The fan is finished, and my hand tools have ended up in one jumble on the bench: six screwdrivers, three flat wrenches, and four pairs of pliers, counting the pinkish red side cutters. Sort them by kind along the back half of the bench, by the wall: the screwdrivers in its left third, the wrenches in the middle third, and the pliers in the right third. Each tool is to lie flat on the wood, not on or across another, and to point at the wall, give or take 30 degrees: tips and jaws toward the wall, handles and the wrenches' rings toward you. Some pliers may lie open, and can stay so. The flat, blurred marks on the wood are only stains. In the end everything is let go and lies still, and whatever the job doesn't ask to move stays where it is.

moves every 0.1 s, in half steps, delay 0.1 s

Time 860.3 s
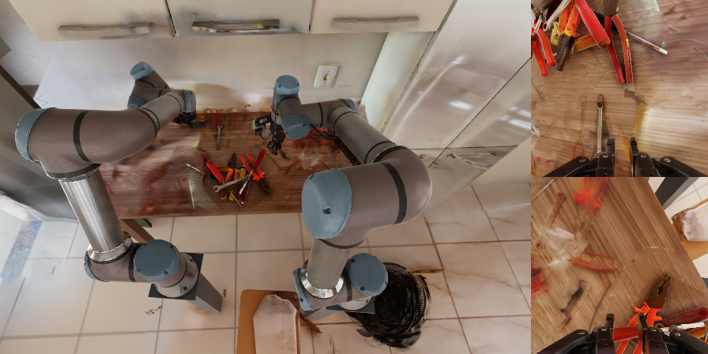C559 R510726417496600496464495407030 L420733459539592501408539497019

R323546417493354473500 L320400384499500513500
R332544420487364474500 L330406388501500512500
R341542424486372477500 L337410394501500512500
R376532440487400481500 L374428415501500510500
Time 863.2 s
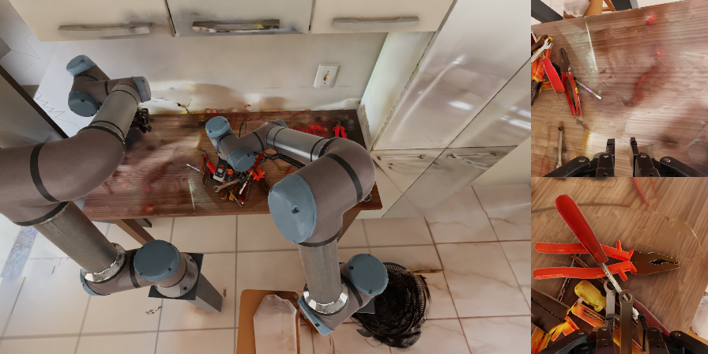C559 R480750400517599496550488414030 L387715438531595501405531497019

R504520499
R502512499
R500506500500498500489
R499504498500498500489
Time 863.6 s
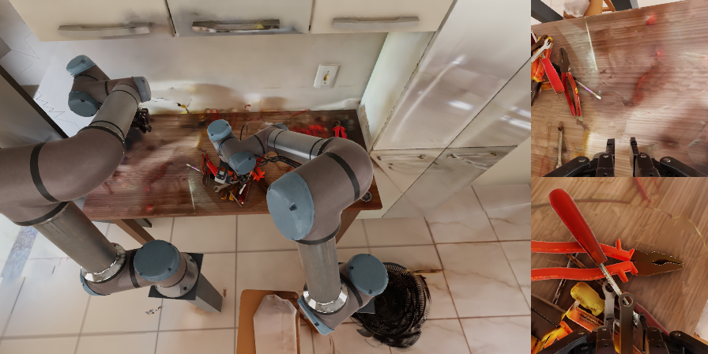C559 R480752400517599496550488414030 L387715438531595501405531497019

R499502498500498500471
R498502499500500500471
R498500499500500500476
R498500499500500500482
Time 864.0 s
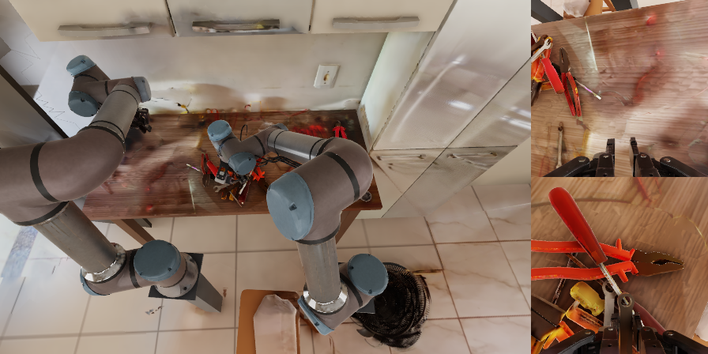C559 R480752400517599496551488415017 L387715438531595501405531497019

R499496498500500500485
R499494498500500500485
R503480495500500500485
R504466493
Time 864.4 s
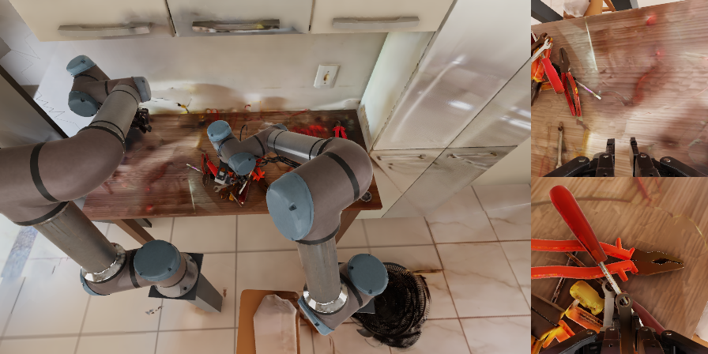C559 R480752399517599496551488415016 L387715438531595501405531497019

R506434498502506499490
R505408505502510501490
R498398546507538502490
R493396583511564503490
